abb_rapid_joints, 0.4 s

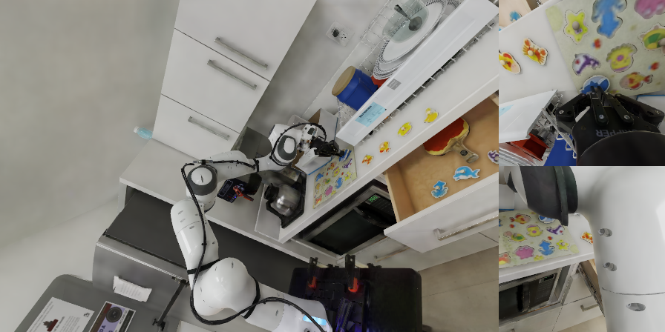R joints 21 47 -20 -98 14 149 -1, 697 17 33, 12 -10 -99, 7 99 -9, 12. Camera -26 -774 567, 49 86 -16, 31 -34 -89
MoveAbsJ [20.8,46.9,-20.1,-97.9,13.7,149.4,-1.0], vmax, fine, tool0;
g_MoveTo 11.9;

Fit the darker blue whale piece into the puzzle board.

MoveAbsJ [20.7,47.9,-20.0,-97.6,13.6,151.0,-1.3], vmax, fine, tool0;
g_MoveTo 0.4;
